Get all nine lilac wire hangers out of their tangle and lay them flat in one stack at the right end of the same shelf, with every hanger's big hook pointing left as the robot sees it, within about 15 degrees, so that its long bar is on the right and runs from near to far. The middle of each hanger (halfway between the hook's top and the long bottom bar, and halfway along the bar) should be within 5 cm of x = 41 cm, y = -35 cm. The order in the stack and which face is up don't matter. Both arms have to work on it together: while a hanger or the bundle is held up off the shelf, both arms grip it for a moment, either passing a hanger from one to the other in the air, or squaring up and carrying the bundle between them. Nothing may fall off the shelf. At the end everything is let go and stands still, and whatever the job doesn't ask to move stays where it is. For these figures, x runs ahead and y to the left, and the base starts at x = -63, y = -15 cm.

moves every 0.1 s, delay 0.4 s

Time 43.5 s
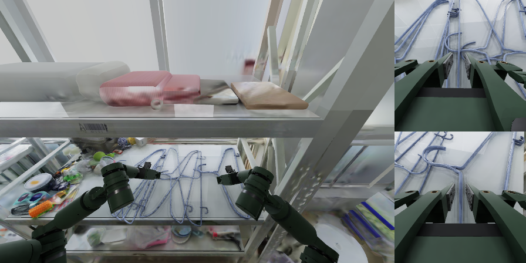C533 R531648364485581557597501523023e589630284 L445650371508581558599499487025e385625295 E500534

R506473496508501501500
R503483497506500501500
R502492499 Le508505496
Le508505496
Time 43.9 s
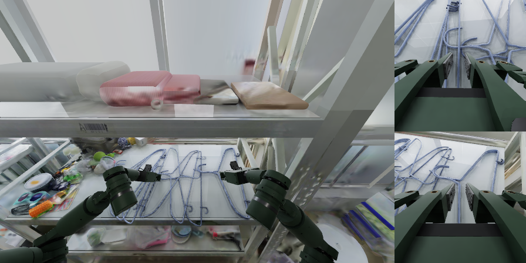C533 R533633362484572567597501523023e589629285 L445653371508581558599499487025e387629291 E500534

hold
hold
hold
hold
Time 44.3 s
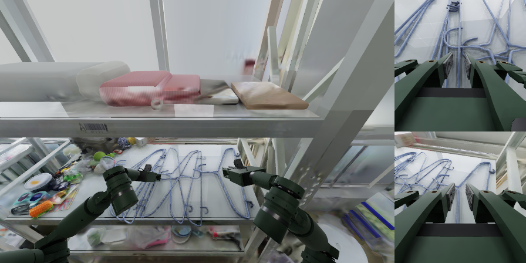C533 R535626361484567572597500522023e590629285 L444653371508581558599500487025e388630290 E500534

hold
hold
L500500500500500501475
L500500500500500501475
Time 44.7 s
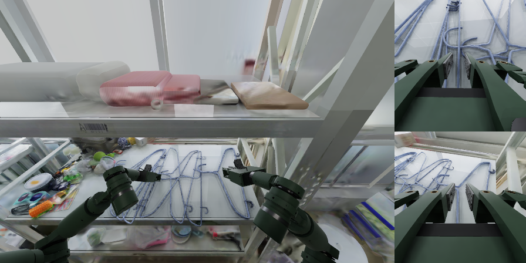C533 R535626361484567572597500522023e590629285 L444653371508581558599499487025e388630290 E500534

L500499500500500500485
hold
hold
hold
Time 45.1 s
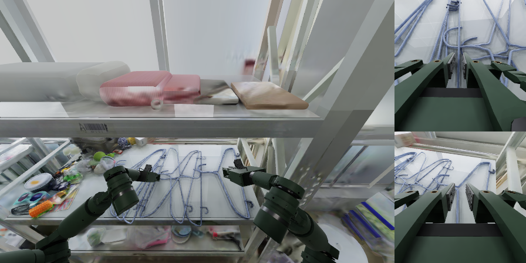C533 R535626361484567572597500522023e590629285 L445653371508581558599500487010e389630290 E500534

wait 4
L499499500
L498497500e506504495
L496493500e508504496
L495490499500501500497
L494487500
L494486500
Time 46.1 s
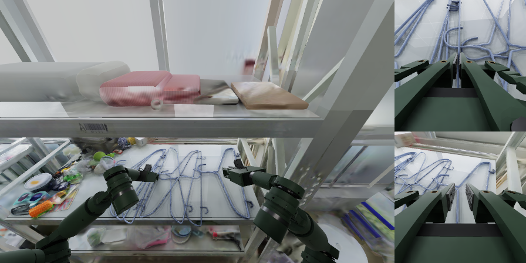C533 R535626361484567572597500522023e590629285 L444653371507581558599500487004e389630290 E500534

L496489500
L497492501
L499495501e506501499
L500498500e506502498
